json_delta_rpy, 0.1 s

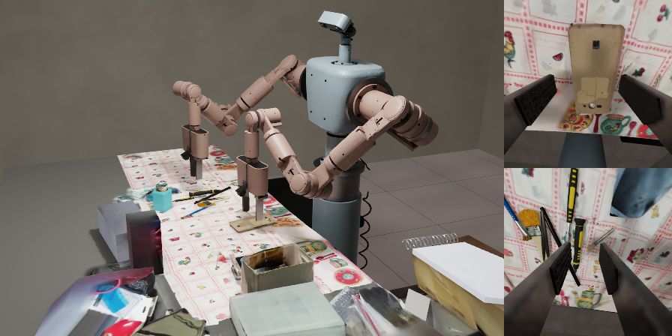R 453 -303 84, 1 1 -100, 23 -97 -1, 34. L 346 42 56, 0 1 -100, 18 -98 -1, 82. Camera 937 1681 852, -32 -88 -34, -94 34 0

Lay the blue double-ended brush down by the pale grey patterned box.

{"right": {"position": {"x": 5.1, "y": 23.6, "z": -0.6}, "rotation": {"roll": 0.0, "pitch": 0.0, "yaw": 2.3}, "grip": 0.40}, "left": {"position": {"x": 9.0, "y": 22.1, "z": 12.7}, "rotation": {"roll": 0.2, "pitch": 0.0, "yaw": 0.1}}}
